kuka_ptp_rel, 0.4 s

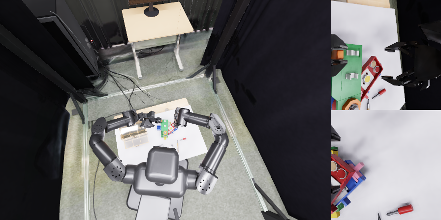R joints -98 -28 114 -101 113 -58 -30, 426 -94 122, -7 14 -99, -99 8 8, 65. L joints -81 51 -115 -100 62 0 -28, 435 47 129, 8 -84 -54, -100 -9 0, 16. Camera 66 -6 1294, 38 2 -92, 8 -100 2

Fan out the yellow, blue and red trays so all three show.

R: PTP_REL {A1 -3.79, A2 1.00, A3 5.85, A4 -5.53, A5 12.00, A6 8.22, A7 -6.02}
R: GRIP(65.6)
L: GRIP(0.0)
